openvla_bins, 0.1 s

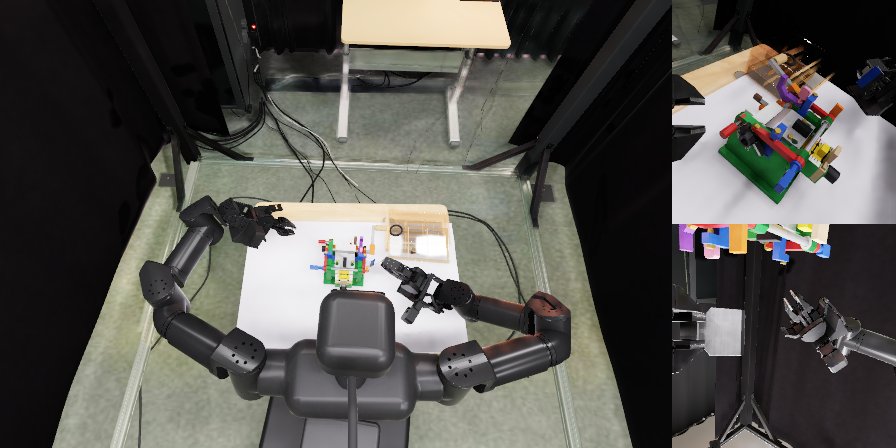R 163 126 1208, -84 -55 -2, 18 -25 -95, 13. L -150 17 1259, 80 25 54, -48 81 33, 15. Camera 1337, 1 -46 -89

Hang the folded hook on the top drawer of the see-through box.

125 126 130 111 113 141 0 128 128 128 128 128 128 37
